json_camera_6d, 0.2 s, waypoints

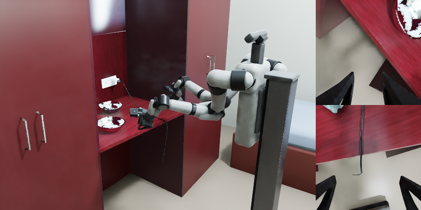R 76 14 2072, -33 65 69, 79 -20 57, 89. L -101 116 1756, -54 54 65, -3 -78 62, 37. Base. Camera 834, 0 -94 -34
{"right": {"position": [0.076, 0.014, 2.072], "rotation": [-0.511, -0.732, 0.450, 0.795, -0.204, 0.571], "gripper": 0.089}, "left": {"position": [-0.101, 0.116, 1.756], "rotation": [-0.844, -0.310, -0.438, -0.035, -0.783, 0.621], "gripper": 0.037}, "base": [0.000, 0.000, 0.000]}

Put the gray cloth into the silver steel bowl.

{"right": {"position": [0.076, 0.013, 2.072], "rotation": [-0.511, -0.737, 0.442, 0.793, -0.206, 0.574], "gripper": 0.089}, "left": {"position": [-0.101, 0.116, 1.757], "rotation": [-0.846, -0.319, -0.427, -0.023, -0.778, 0.628], "gripper": 0.037}, "base": [0.010, 0.001, 0.000]}
